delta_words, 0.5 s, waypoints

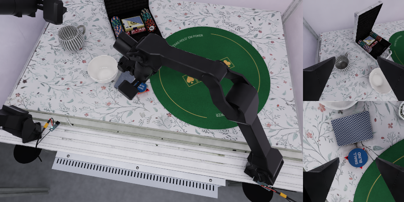R -50 643 363, -18 98 13, 61 0 79, 75. L -310 419 509, 30 65 70, 92 0 -39, 86. Camera 694, -1 91 41, 100 1 0

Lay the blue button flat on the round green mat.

R right 2 down 21 away 3 tipaway 0 close 5 L right 0 tipaway 0
